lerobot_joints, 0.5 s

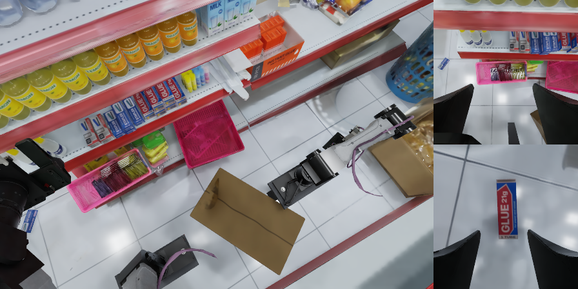R joints -90 177 60 68 -11 -11, 24 -636 106, 19 -66 -73, -96 -27 -1, 69. L joints 17 58 76 -51 14 10, 276 319 732, 84 1 -54, 1 -100 -1, 87. Camera 14 59 1154, 30 -17 -94, -50 -87 0
{"right_j1.pos": -90.3, "right_j2.pos": 176.6, "right_j3.pos": 60.5, "right_j4.pos": 68.2, "right_j5.pos": -11.2, "right_j6.pos": -11.4, "right_grip.pos": 80, "left_j1.pos": 17.4, "left_j2.pos": 58.2, "left_j3.pos": 75.8, "left_j4.pos": -51.1, "left_j5.pos": 14.0, "left_j6.pos": 9.8, "left_grip.pos": 100}

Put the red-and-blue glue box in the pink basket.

{"right_j1.pos": -91.6, "right_j2.pos": 178.4, "right_j3.pos": 64.1, "right_j4.pos": 66.7, "right_j5.pos": -13.5, "right_j6.pos": -14.3, "right_grip.pos": 81, "left_j1.pos": 17.4, "left_j2.pos": 58.2, "left_j3.pos": 75.8, "left_j4.pos": -51.1, "left_j5.pos": 14.0, "left_j6.pos": 9.8, "left_grip.pos": 100}
